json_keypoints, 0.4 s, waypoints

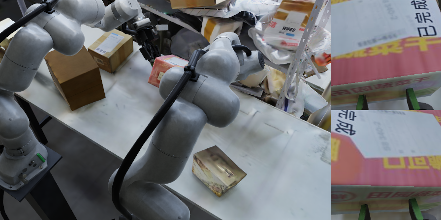R 616 -100 147, -15 76 -63, 98 2 -22, 51. L 612 69 151, -37 -74 -56, -82 -2 57, 51. Camera -303 -552 1260, 51 32 -79, 54 -84 0
{"right": {"points": [634.7, -191.4, 223.3, 581.6, -100.8, 155.0, 651.3, -99.7, 139.7]}, "left": {"points": [656.5, 158.1, 217.7, 583.1, 67.9, 171.4, 641.4, 69.5, 130.6]}}

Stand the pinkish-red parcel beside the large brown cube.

{"right": {"points": [624.7, -124.2, 224.7, 582.8, -36.4, 146.1, 653.4, -35.1, 141.7]}, "left": {"points": [651.9, 188.1, 223.9, 584.9, 101.5, 163.3, 648.9, 103.2, 132.0]}}
